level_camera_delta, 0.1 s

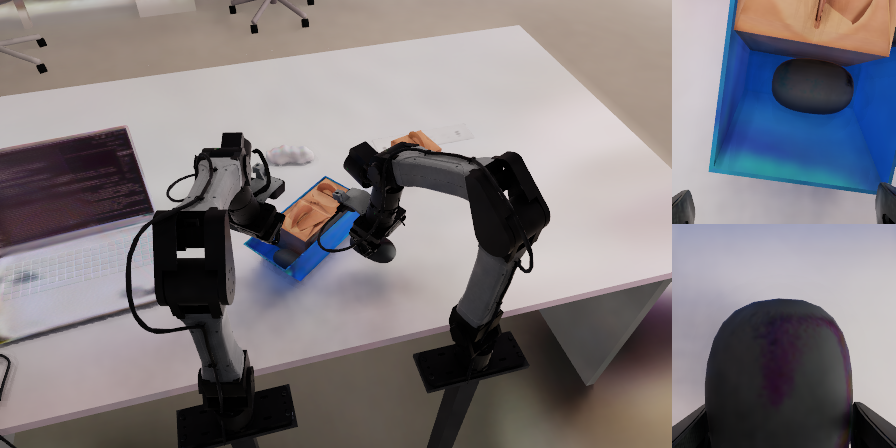R 76 837 741, -10 99 10, 61 -2 79, 65. L -165 793 729, 14 96 25, 89 -1 -45, 81. Camera 938, 0 73 69, 100 1 0

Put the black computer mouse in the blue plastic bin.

R466477506502503501489 L479481483503487501499
